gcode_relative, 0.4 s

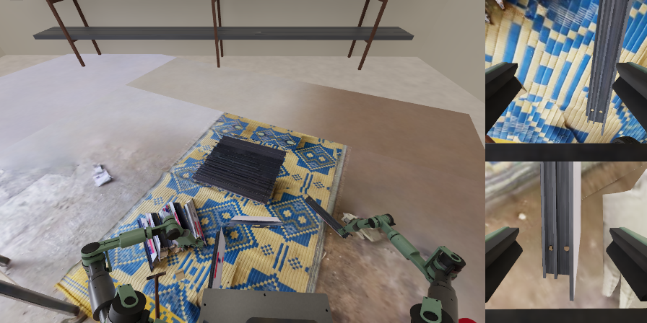R 649 -556 104, 40 3 -92, 57 -79 22, 72. L 439 390 182, 0 -19 -98, 0 -98 19, 74. Camera -43 76 1418, 70 3 -72, 4 -100 -1

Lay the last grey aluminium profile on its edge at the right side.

T1 G91 G1 X-1.5 Y0.1 Z-21.5 A0.0 B0.0 C0.0 S69.3
T2 G91 G1 X0.0 Y0.0 Z0.0 A0.0 B0.0 C0.0 S75.2
